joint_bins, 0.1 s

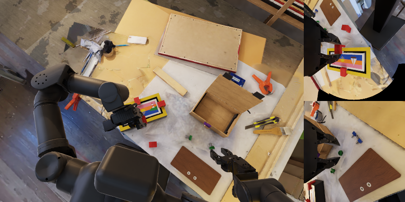R joints 2 -141 45 -141 81 2 -2, 275 -367 56, 34 18 -92, -47 88 0, 49. L joints 95 137 98 -129 -24 -55 -77, 283 54 113, 18 -19 -97, 77 64 1, 42. Camera 158 -38 957, 27 9 -96, 36 -93 1

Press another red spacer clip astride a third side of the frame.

128 128 128 128 128 128 128 114 129 128 128 128 126 128 128 0
